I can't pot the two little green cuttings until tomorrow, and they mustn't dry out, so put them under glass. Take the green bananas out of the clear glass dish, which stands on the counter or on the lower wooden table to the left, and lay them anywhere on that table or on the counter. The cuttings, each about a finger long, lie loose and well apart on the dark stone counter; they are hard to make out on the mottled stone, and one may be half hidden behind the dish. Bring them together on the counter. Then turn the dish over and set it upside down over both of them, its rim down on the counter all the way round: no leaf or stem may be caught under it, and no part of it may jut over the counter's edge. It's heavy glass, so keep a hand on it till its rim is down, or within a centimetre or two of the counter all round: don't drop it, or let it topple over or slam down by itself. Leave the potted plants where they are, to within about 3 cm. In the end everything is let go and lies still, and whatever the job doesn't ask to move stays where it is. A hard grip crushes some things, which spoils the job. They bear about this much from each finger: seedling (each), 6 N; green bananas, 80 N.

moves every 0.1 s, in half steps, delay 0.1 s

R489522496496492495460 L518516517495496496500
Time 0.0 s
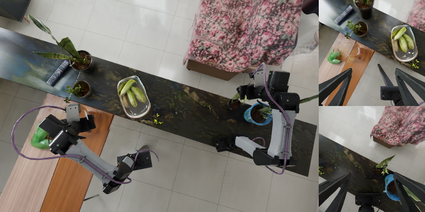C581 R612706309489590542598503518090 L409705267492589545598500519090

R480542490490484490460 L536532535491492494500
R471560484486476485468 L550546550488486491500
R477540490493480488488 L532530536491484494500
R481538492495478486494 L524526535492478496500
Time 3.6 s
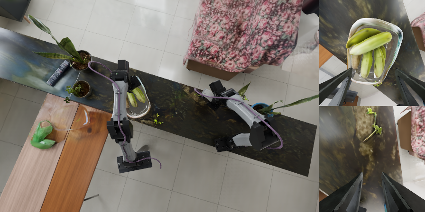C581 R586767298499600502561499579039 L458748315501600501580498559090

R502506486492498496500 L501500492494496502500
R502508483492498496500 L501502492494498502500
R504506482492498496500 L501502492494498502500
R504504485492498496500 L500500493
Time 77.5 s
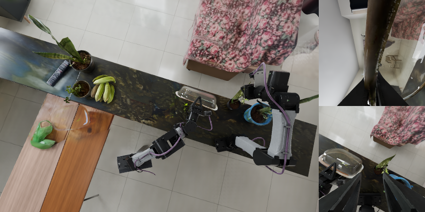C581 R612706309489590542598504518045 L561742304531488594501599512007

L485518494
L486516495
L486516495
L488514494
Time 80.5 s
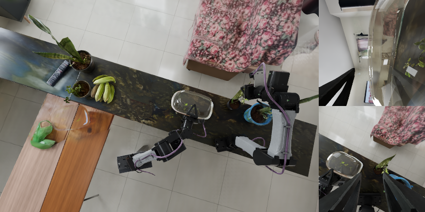C581 R612706309489590542598504518045 L554756292529501596496600500080

L511456482496504498506
L513476488482504503500
L516490491475504506500
L516506491473506510500
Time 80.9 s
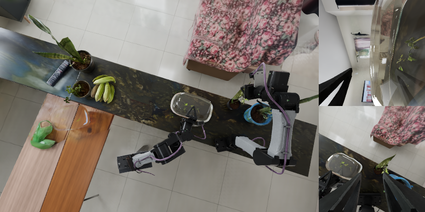C581 R612706309489590542598504518045 L552757289528508596498600492089

L514522489472506513500
L514534489470508517500
L517528490469508516500
L522516493470510513500
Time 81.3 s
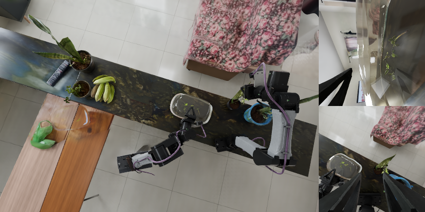C581 R612706309489590542598504518045 L551766288526523594494597478089

L528500497471512512500
L526506498471512514500
L526506491468516517500
L521504484463516518500
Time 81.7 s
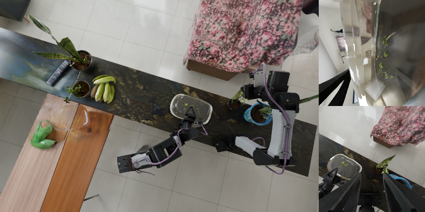C581 R612706309489590542598504518045 L551768288523533592493594468089

L518506477460518520500
L513506468460518520500
L507506460464518522500
L501506454467518522500
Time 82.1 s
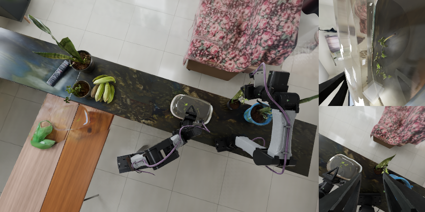C581 R612706309489590542598504518045 L552769288522545587492589455089

L497506450471518522500
L496504445474518522500
L494504439477518520500
L492504436480518520500
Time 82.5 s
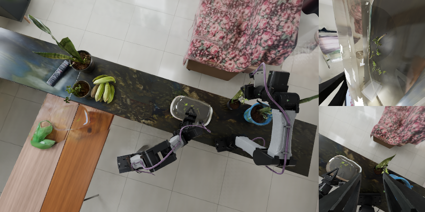C581 R612706309489590542598504518045 L551769283522553582491585447089

L491502444482518519500
L490502450484516519500
L488502454486516518500
L486500455489516518500
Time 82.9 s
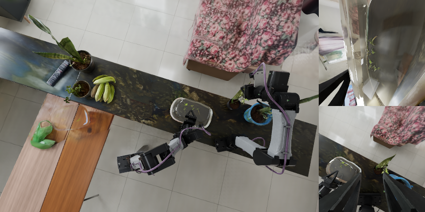C581 R612706309489590542598504518045 L550770279522556580490583445089

L486500455489516518500
L489500458489516518500
L489500458489516518500
L488500461490516520500
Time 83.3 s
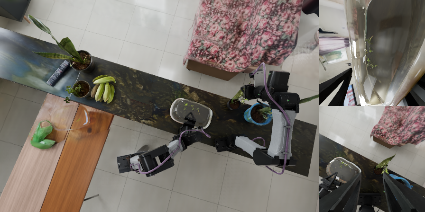C581 R612706309489590542598504518045 L550770276523556580490583444089

L489500466490516520500
L491500472492516519500
L491500474492514519500
L492500476492514519500
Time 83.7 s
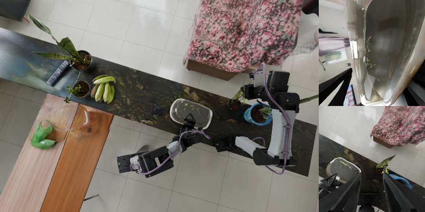C581 R612706309489590542598504518045 L549770274523556579491582444089

L492500476492516519500
L491500482492514519500
L492500489495510516500
L494498495498506511500
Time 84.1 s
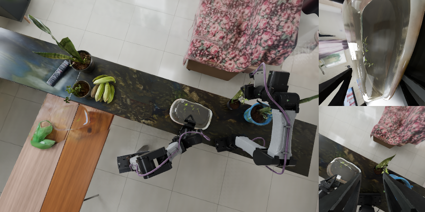C581 R612706309489590542598504518045 L549770271524560576484580442089

L497498500500502507500
L498498501
L498496504
L499496506
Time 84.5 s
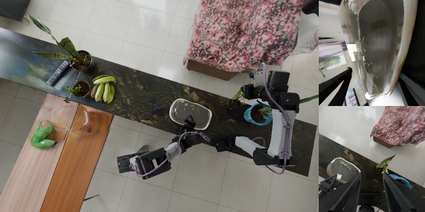C581 R612706309489590542598504518045 L548770271524562575480578441089

L501496504
L501496504
L501496504
L501496504
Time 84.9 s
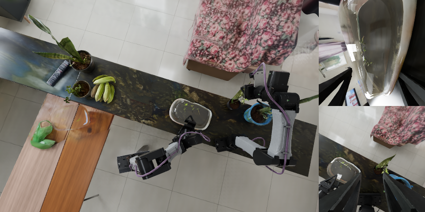C581 R612706309489590542598504518045 L548770271523562574479578441089

L501496504
L501496504
L505498516498498501500
L509498528494498502500
L515500536491500502500
L517504542488500501500
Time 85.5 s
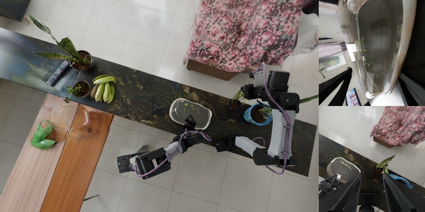C581 R612706309489590542598504518045 L549769273522564574478577440089

L515512536488502501500
L515518526488504501500
L511520514491504502500
L510518507493504500500
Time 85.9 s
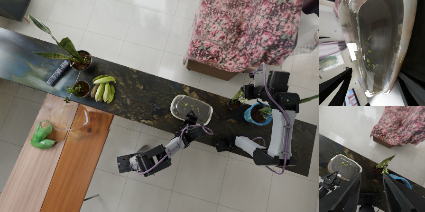C581 R612706309489590542598504518045 L550768278520567572478575437089

L507514492496504498500
L504510482
L502510476
L498508477
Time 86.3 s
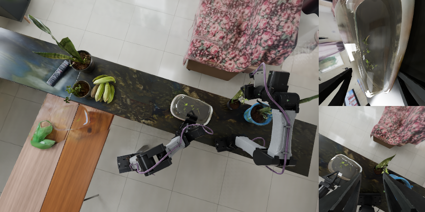C581 R612706309489590542598504518045 L550770277520568570477573436089

L496506478
L496502481498498494500
L489508476
L485516474494498499500
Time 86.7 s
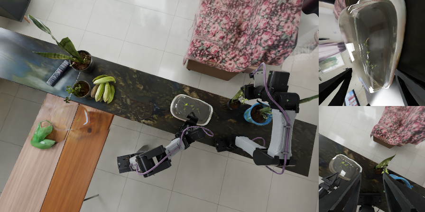C581 R612706309489590542598504518045 L551768275522567571478575437089

L480520470493498500500
L479520476494498502500
L481522482492498503500
L482522486492500503500
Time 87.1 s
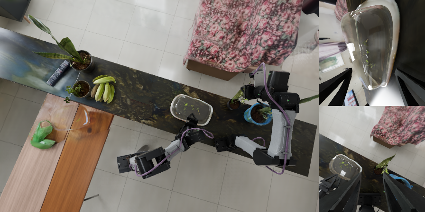C581 R612706309489590542598504518045 L551768273523566571479575437089

L482522486492500503500
L482522486492500503500
L484524485494500505500
L486522488494500505500
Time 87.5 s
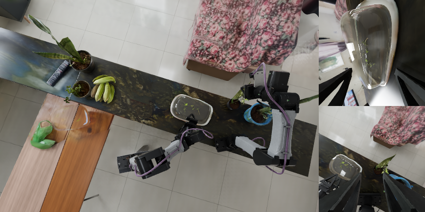C581 R612706309489590542598504518045 L550768272522567571479574437089

L494514492
L498510494
L501508494
L499508496
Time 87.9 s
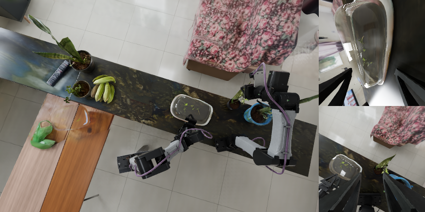C581 R612706309489590542598504518045 L548769272521568570478573435089

L500506497
L500504497
hold
hold
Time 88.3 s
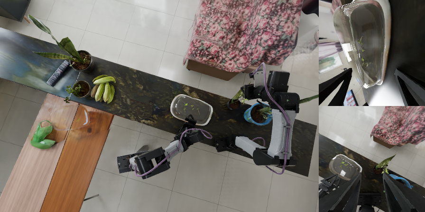C581 R612706309489590542598504518045 L548770271521569569478572435089

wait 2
L496482488
L491462472
L487416462
L483376460
L480360473
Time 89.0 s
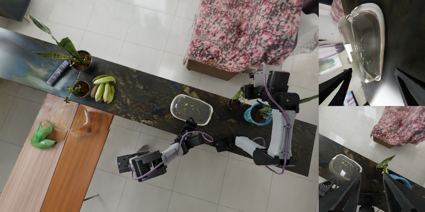C581 R612706309489590542598504518045 L548764266523570568476571434089

L484358485503494500500
L482408496502494503500
L477458500503494508500
L478492501503494510500
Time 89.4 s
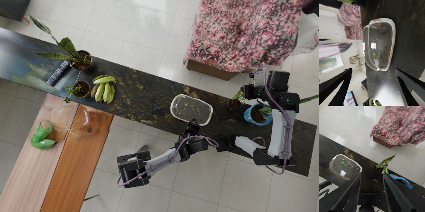C581 R612706309489590542598504518045 L548745263525569568479573435089

L485496504503496508500
L492492506504496505500
L496490508
L499488508
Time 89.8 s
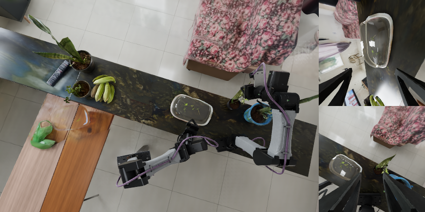C581 R612706309489590542598504518045 L546745262522570568477571434089

L502488506
L504490505
L502496503
hold
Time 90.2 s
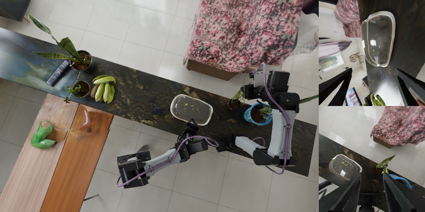C581 R612706309489590542598504518045 L546744263521569570477572435089

hold
hold
hold
hold
